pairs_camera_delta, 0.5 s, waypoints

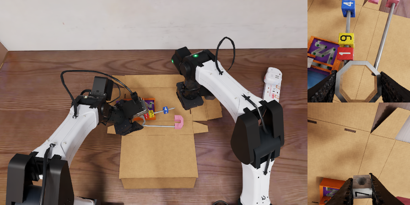R 122 11 799, -2 50 87, 27 84 -48, 20. L -58 66 761, 62 23 75, 29 82 -49, 52. Camera 818, -1 -50 -87

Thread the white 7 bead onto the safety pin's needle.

R: position x=-15 y=+0 z=-5 rotation rx=+0.0 ry=-0.2 rz=+1.3 grip=-20 | L: position x=+0 y=+0 z=+0 grip=-41
